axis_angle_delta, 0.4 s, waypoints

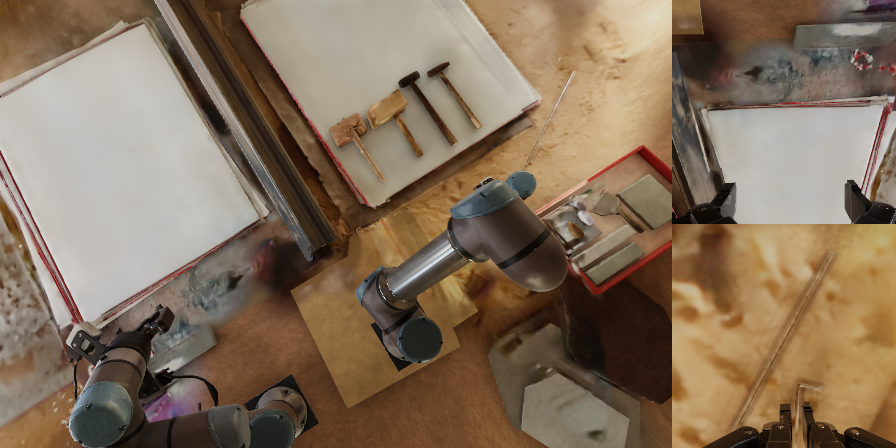R 168 -694 -1, -11 -1 -99, 53 84 -7, 11. L 373 282 518, 48 1 -88, 0 100 1, 87. Camera 196 -87 1408, 16 -9 -98, -52 -86 0

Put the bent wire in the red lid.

right position: 0.0 0.0 -1.5; gripper: 1.2
left gripper: 8.7
